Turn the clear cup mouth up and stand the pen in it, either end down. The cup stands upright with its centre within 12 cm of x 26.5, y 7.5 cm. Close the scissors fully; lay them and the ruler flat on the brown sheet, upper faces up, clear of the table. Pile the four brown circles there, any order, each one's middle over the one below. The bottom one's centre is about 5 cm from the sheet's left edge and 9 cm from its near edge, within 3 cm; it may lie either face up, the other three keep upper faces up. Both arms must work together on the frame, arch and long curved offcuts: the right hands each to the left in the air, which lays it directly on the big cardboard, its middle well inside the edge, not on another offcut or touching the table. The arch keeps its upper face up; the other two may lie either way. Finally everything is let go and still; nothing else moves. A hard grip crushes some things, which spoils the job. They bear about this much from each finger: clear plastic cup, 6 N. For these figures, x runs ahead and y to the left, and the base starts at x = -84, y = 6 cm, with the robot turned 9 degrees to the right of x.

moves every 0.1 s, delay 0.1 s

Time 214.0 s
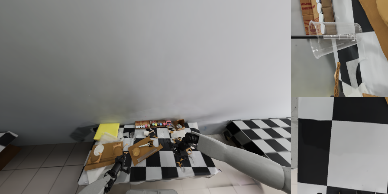C540 R559692303461591485491512599026e656607241 L454712308528542586486591461003e389623191 E500540

L467504507500486500497
L472504505500488499497
L471505504500488500497
L466505506499485500497
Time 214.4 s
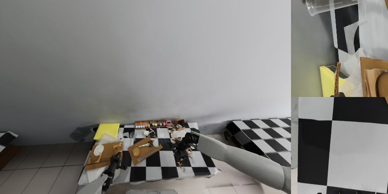C540 R559692303461591485491512599026e656607241 L443712310513541590494591459003e390624188 E500540

L471504505499487500497
L472503505500488500497
L467504506500486500497
L471505505500487500497
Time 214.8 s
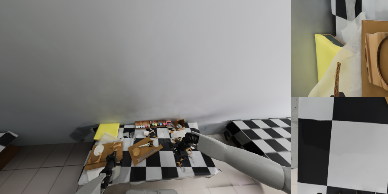C540 R559692303461591485491512599026e656607241 L430713313495541591502591459003e393626186 E500540

L472505505500487500497
L469506506500486500497
L474505505500488500497
L482513503500492500497
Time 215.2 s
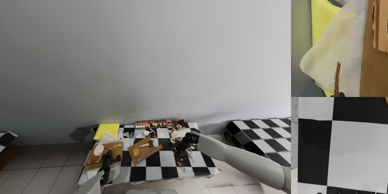C540 R559692303461591485491512599026e656607241 L418715315479541589509591460003e397629185 E500540

L488518502500495500497
L490521501499496499497
L495516503
L499512503
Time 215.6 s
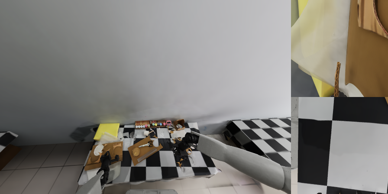C540 R559692303461591485491512599026e656607241 L414722314474542587511591459003e400632186 E500540

L500510503
L501509502
L501510501
L501509501
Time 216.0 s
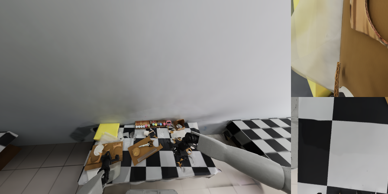C540 R559692303461591485491512599026e656607241 L414725315474542587511591460003e402634187 E500540

L500508502
L501507502
L501504501
L501503501
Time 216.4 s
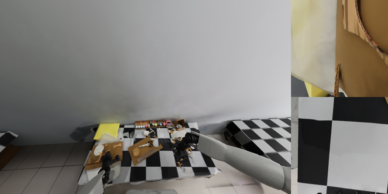C540 R559692303461591485491512599026e656607241 L414726316474541587511591460003e404635188 E500540

L501502500
hold
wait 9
L500501500500500500517
L500501500500500500517
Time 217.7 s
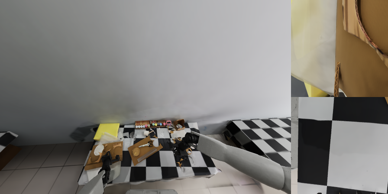C540 R559692303461591485491512599026e656607241 L414727316474541587511591460005e404635188 E500540

L501501496500500500513
L502500492
L503500487
L503500483
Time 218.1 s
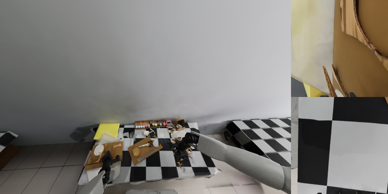C540 R559692303461591485491512599026e656607241 L415727314475541587512591460018e404634186 E500540

L504492475
L506483468
L509477464
L503475465
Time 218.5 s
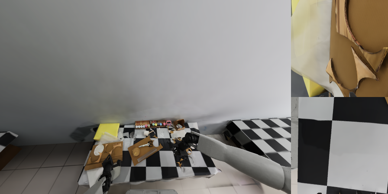C540 R559692303461591485491512599026e656607241 L421722303476542587513591460018e402630178 E500540

L502465469
L504457470
L505452472
L505453472
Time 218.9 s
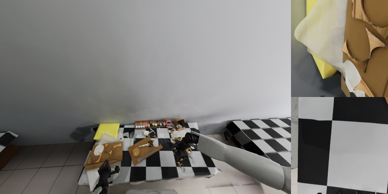C540 R559692303461591485491512599026e656607241 L423706292475542587513591460018e395620169 E500540

L503473481
L501492491e498493492
L496501500
L498500501
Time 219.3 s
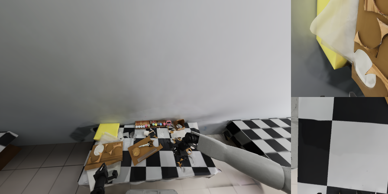C540 R559692303461591485491512599026e656607241 L424699287476542587512591459018e390612165 E500540

L498500500
L498499501
hold
hold
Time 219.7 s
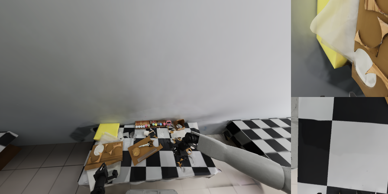C540 R559692303461591485491512599026e656607241 L423699287475542587512591460018e391613164 E500540

hold
hold
hold
hold
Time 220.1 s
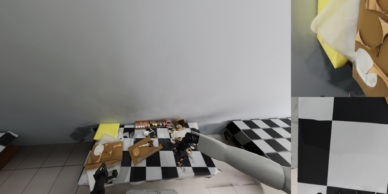C540 R559692303461591485491512599026e656607241 L423699287475542587512591460018e391613164 E500540

hold
hold
hold
hold
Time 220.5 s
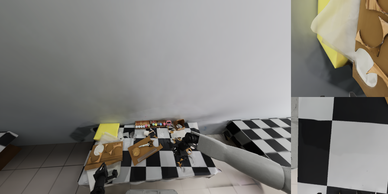C540 R559692303461591485491512599026e656607241 L423699287475542587512591460018e391613164 E500540

done
